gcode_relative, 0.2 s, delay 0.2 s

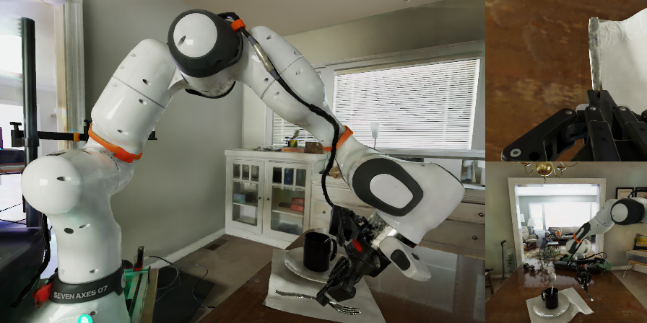R 476 -107 74, -46 35 -82, 60 80 0, 10. Camera 173 -535 410, 26 96 -8, 97 -26 2

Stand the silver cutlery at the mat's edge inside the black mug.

G91 G1 X0.2 Y0.4 Z2.5 A-0.4 B-0.4 C0.1 S0.0
